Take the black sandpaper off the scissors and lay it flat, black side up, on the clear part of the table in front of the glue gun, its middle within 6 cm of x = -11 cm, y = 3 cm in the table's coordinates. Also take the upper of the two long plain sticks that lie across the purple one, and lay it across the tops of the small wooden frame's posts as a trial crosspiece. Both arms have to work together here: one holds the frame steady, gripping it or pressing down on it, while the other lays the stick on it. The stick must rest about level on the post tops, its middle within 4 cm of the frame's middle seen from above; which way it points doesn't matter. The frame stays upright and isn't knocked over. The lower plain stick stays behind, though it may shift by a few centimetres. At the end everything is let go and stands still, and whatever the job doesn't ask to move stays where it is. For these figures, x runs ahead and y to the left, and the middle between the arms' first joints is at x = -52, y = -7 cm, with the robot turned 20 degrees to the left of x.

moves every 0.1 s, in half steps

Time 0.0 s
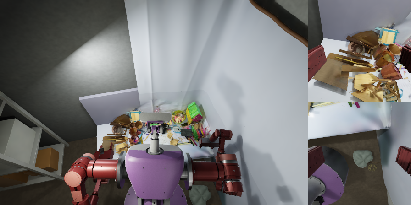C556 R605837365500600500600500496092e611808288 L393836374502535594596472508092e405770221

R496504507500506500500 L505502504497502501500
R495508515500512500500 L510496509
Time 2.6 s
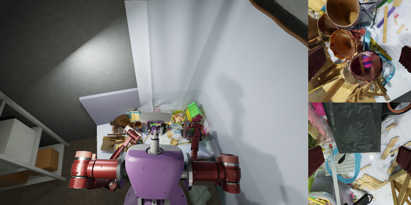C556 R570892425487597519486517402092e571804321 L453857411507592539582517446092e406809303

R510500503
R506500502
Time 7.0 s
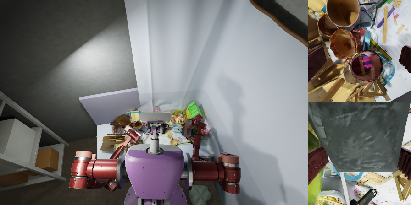C556 R571890428480597516482513403082e574803325 L453857411507592539582517446092e406809304

R476456488
R460442481500498500490
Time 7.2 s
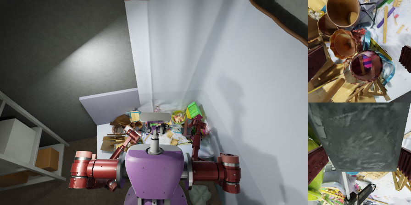C556 R570886427481597516482513403082e573803324 L453857411507592539582517446092e406809304

R425456471498492499490
R402474463496490501504e473502473
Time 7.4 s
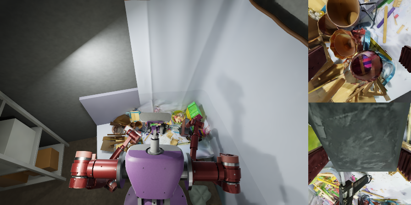C556 R560880423480597515485512402082e568803321 L453857411507592539582517446092e406809304

R388490457494490500500e474502475
R390498457494488500490
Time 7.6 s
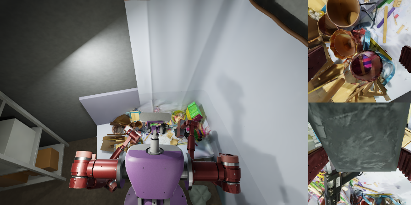C556 R549880419480597512489510401082e565803318 L453857411507592539582517446092e406809304

R389500459496488501490
R387500461496490501504
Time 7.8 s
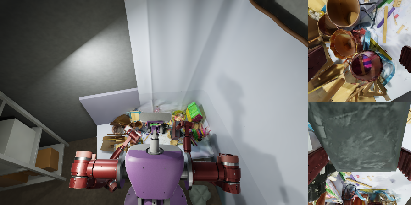C556 R540879416479597510492509401082e561802317 L453857411507592539582517446092e406809304

R385500458496490501500e474496488
R385500458496488501490e481496494
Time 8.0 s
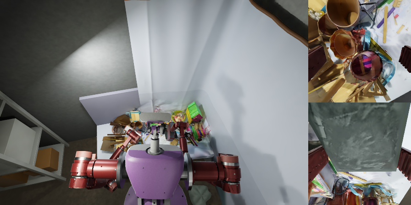C556 R524880410478597507496506400082e557801315 L453857411507592539582517446092e406809304

R389504459494488500490
R389508459494488500504
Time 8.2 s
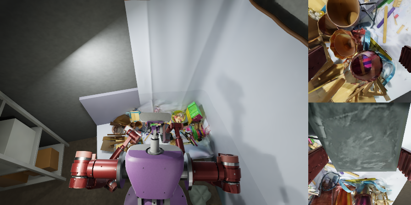C556 R513881405478598503500503400082e554800314 L453857411507592539582517446092e406809304

R407528469497490501500
R431548474497494501490e498496514
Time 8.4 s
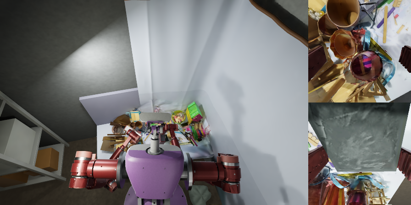C556 R503884402477597502504503400082e551799315 L453857411507592539582517446092e406809304

R463570484e518502524
R490586499500498500504
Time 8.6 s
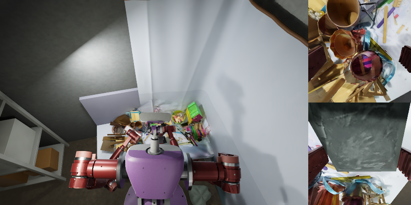C556 R500890400477597501505502400082e552799317 L453857411507592539582517446092e406809304

R500572500
R500550500500500500490
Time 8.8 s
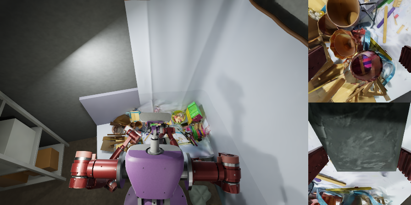C556 R500899400477597501505502400082e554799320 L453857411507592539582517446092e406809304

R499532502
R501522503500500500504
